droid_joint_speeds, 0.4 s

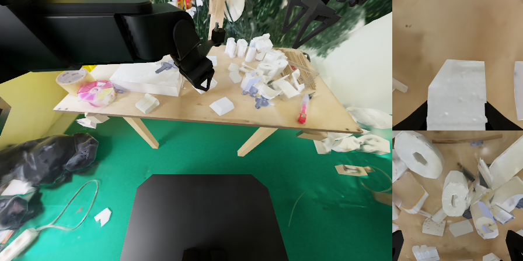R joints -117 37 123 -65 71 -63 -75, 618 -250 138, 1 11 -99, -99 10 1, 99. L joints 90 -29 -92 111 90 26 -63, 537 7 39, 24 -36 -90, -83 -56 0, 48. Torso joints 300. Base. Camera 220 26 277, 50 0 -87, 0 -100 0

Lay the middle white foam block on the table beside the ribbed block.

[0.00, 0.00, 0.00, 0.00, 0.00, 0.00, 0.00, 0.01, -0.10, 0.00, 0.00, 0.00, -0.11, 0.00, 0.01, 0.23, 0.000, 0.000, 0.000, 0.000]
